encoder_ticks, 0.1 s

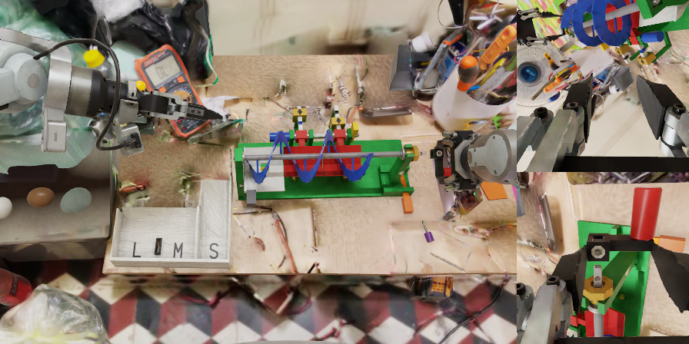R joints -41 37 -11 106 144 34 58, 472 -269 131, 42 2 -91, -91 -4 -42, 50. L joints -17 -36 82 -75 79 -26 -45, 504 130 231, 12 -87 -49, 50 48 -72, 35. Camera 103 46 844, 44 1 -90, 1 -100 -1
1584,2474,1928,3253,3688,2433,2703,50,1854,1639,2976,1199,2942,1755,1538,35

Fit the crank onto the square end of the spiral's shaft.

1584,2480,1928,3250,3683,2439,2701,8,1854,1639,2976,1199,2942,1755,1538,36
